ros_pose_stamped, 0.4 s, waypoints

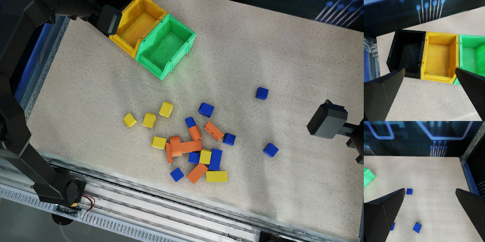R 352 -302 289, 75 3 -66, 2 -100 -2, 86. L 511 322 183, 56 -15 -82, -31 -95 -4, 86. Camera 150 0 750, 19 5 -98, 26 -97 0
right_pose: {position: {x: 0.3516, y: -0.3018, z: 0.2886}, orientation: {x: -0.911, y: -0.007, z: -0.413, w: 0.013}}
right_gripper: {position: 0.0860}
left_pose: {position: {x: 0.5109, y: 0.3224, z: 0.1830}, orientation: {x: 0.941, y: -0.154, z: 0.301, w: 0.029}}
left_gripper: {position: 0.0860}

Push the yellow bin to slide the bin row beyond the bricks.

right_pose: {position: {x: 0.3516, y: -0.3018, z: 0.2887}, orientation: {x: -0.911, y: -0.007, z: -0.413, w: 0.013}}
left_pose: {position: {x: 0.5537, y: 0.3331, z: 0.1096}, orientation: {x: 0.939, y: -0.206, z: 0.269, w: 0.061}}
